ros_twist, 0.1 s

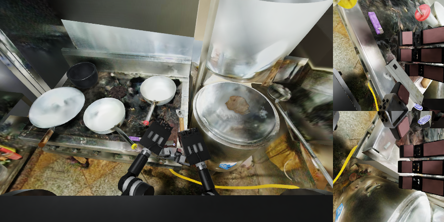R 485 -71 40, 38 88 -27, 89 -43 -15, 26, tips -21 94 158, -32 116 146, -37 137 122, -36 157 97. L 495 20 66, 12 -82 -56, -96 -25 15, 16, tips -20 -99 156, -24 -127 145, -40 -133 111, -39 -149 84. Base. Camera 115 0 871, 59 1 -81, 0 -100 -1

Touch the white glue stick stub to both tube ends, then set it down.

right_twist: {linear: {x: 0.007, y: -0.024, z: 0.091}, angular: {x: 0.00, y: 0.00, z: 0.00}}
right_gripper: {position: 0.025}
right_thumb: {thumb_x: 0.000, thumb_y: 0.000, thumb_z: 0.000}
right_index: {index_x: 0.000, index_y: 0.000, index_z: 0.000}
right_middle: {middle_x: 0.000, middle_y: 0.000, middle_z: 0.000}
right_ring: {ring_x: 0.000, ring_y: 0.000, ring_z: 0.000}
left_twist: {linear: {x: -0.039, y: -0.009, z: -0.071}, angular: {x: 0.20, y: -0.60, z: 0.19}}
left_gripper: {position: 0.014}
left_thumb: {thumb_x: 0.000, thumb_y: 0.000, thumb_z: 0.000}
left_index: {index_x: 0.000, index_y: 0.000, index_z: 0.000}
left_middle: {middle_x: 0.000, middle_y: 0.000, middle_z: 0.000}
left_ring: {ring_x: 0.000, ring_y: 0.000, ring_z: 0.000}
cmd_vel: {linear: {x: 0.001, y: 0.000}, angular: {z: 0.01}}
